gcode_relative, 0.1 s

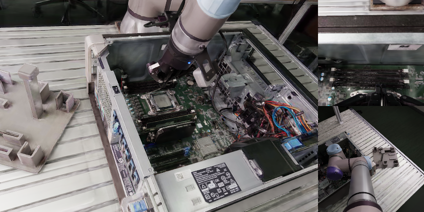R 296 -48 61, -27 0 -96, 0 100 0, 0. Camera 696 -316 491, -55 39 -74, 36 91 21

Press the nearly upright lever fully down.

G91 G1 X0.2 Y0.4 Z-0.9 A0.0 B0.0 C0.0 S0.0
